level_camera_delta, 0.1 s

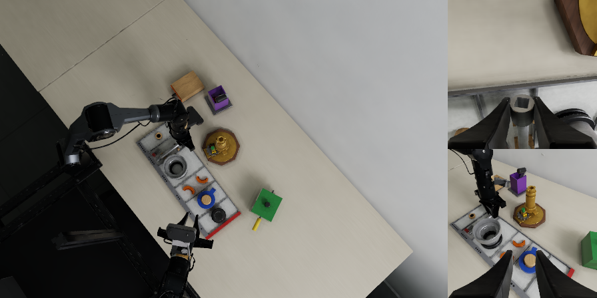R -95 1129 14, 19 58 80, 97 0 -23, 24. L -157 1355 307, -2 97 -23, 60 -17 -78, 25. Camera 1387, 0 98 20, 100 0 0

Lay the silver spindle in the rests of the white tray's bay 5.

R500500500500500500501 L499505495499500500475
